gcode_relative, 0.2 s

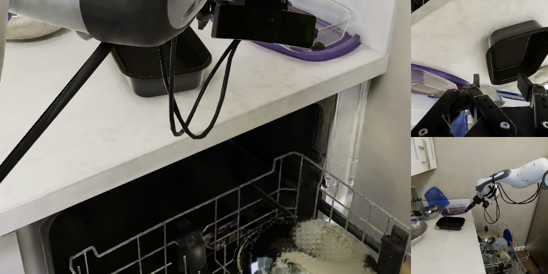R 681 406 130, 21 63 -75, -83 51 20, 56. Camera 52 -270 568, 54 61 -57, 75 -66 0

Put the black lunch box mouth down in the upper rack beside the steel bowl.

G91 G1 X1.7 Y3.9 Z-4.0 A1.1 B-0.3 C1.5 S57.0
